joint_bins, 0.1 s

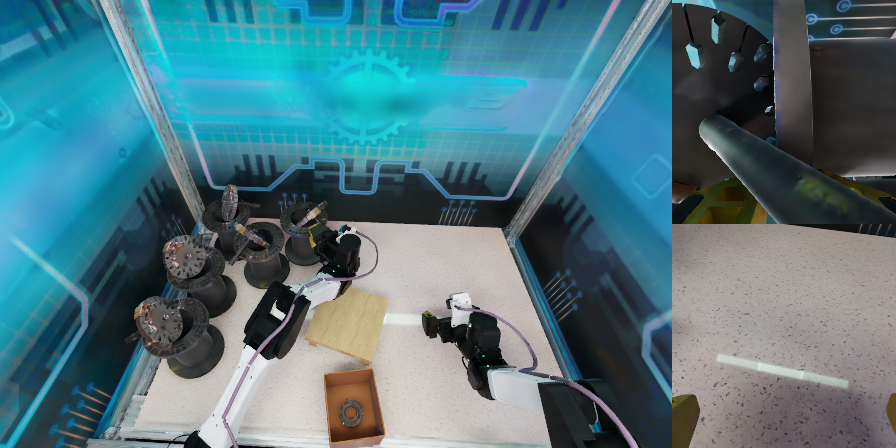R joints 6 87 22 38 -3 -5, 376 -251 84, 87 16 -46, 21 -98 6, 93. L joints -30 146 107 35 -74 89, 586 143 161, 73 69 -1, -4 3 -100, 22. Camera -59 43 895, 68 3 -73, 5 -100 1

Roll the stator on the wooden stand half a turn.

128 128 128 128 128 128 255 128 128 128 129 128 128 0
